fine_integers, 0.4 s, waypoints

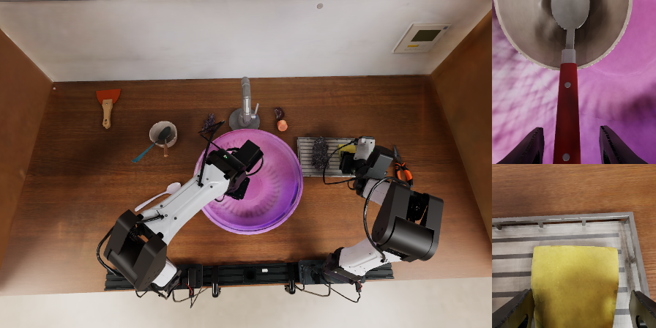R 388 -376 42, 74 -7 -67, -10 -100 0, 59. L 252 61 124, 11 6 -99, -34 -94 -10, 37. Camera 28 25 915, 36 -2 -93, -3 -100 1
38825,-37637,4181,28311,-1381,12622,5889,25194,6099,12404,-30070,5369,-1524,3662

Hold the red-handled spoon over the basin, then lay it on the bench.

37993,-37217,2102,28483,-1789,12089,5764,24810,6729,10811,-30003,5321,-1169,3492
